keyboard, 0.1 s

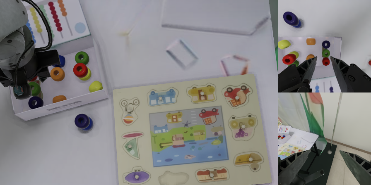R 409 531 185, -29 58 76, 94 0 35, 78. L -322 795 266, -13 99 -4, -96 -13 -25, 37. Camera 858, -12 95 28, 99 12 0

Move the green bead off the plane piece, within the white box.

L> a2 s1 x1
